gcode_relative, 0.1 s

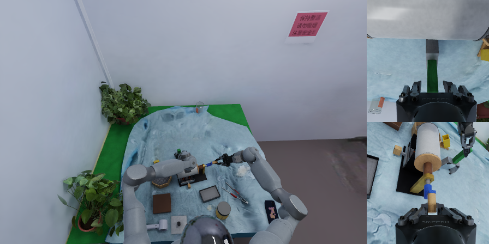R 611 -192 136, 27 65 -71, 85 19 50, 18. L 704 68 148, 69 17 -71, -24 97 -1, 49. Camera -54 47 1345, 67 -1 -75, -5 -100 -2

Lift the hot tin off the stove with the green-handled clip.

T1 G91 G1 X1.8 Y-8.6 Z0.2 A0.0 B0.0 C0.0 S0.6
T2 G91 G1 X2.3 Y1.4 Z-3.1 A0.0 B0.0 C0.0 S50.0
